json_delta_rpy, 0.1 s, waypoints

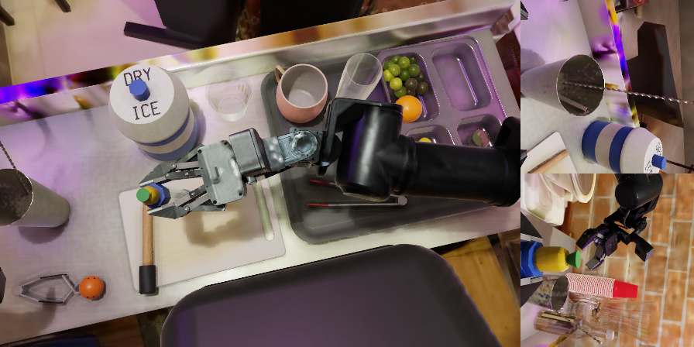R 276 136 248, -10 99 -10, 99 11 11, 31. L 253 422 194, 74 -34 -58, -40 -92 2, 107. Camera 152 15 821, 22 -4 -98, -20 -98 0

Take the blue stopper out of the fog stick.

{"right": {"position": {"x": 15.4, "y": -8.1, "z": 6.4}, "rotation": {"roll": -4.1, "pitch": -6.8, "yaw": -0.8}, "grip": 0.14}}
